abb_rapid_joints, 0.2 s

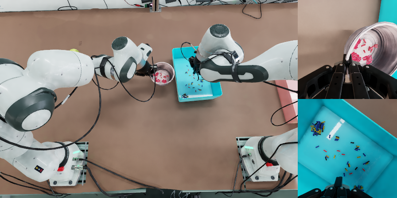R joints 35 8 3 -132 0 142 89, 417 -197 135, 1 2 -100, -79 -62 -2, 2. L joints -33 21 -13 -124 -24 158 -28, 418 47 113, 2 -35 -94, 6 -93 35, 6. Camera -20 55 1069, 30 1 -96, -3 -100 -2
T_ROB_R: MoveAbsJ [34.7,7.7,2.8,-132.0,-0.2,141.8,89.2], vmax, fine, tool0;
T_ROB_R: g_MoveTo 2.3;
T_ROB_L: MoveAbsJ [-32.9,20.8,-13.5,-123.7,-23.7,157.8,-28.4], vmax, fine, tool0;
T_ROB_L: g_MoveTo 5.9;

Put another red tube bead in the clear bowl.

T_ROB_R: MoveAbsJ [34.7,8.2,6.2,-125.5,13.2,140.4,82.8], vmax, fine, tool0;
T_ROB_R: g_MoveTo 0.0;
T_ROB_L: g_MoveTo 0.2;
